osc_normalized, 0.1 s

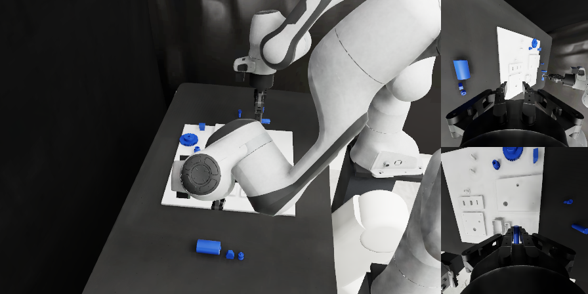R 379 -284 111, -1 18 -98, 3 -98 -19, 13. L 441 101 181, -2 -69 -72, 3 -72 69, 37. Camera 345 798 880, 11 -76 -64, -99 -15 0

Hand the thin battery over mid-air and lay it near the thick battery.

[0.030, 0.082, 0.018, 0.077, -0.003, -0.005, 1.00, -0.001, -0.031, 0.016, -0.072, -0.003, -0.002, 0.13]
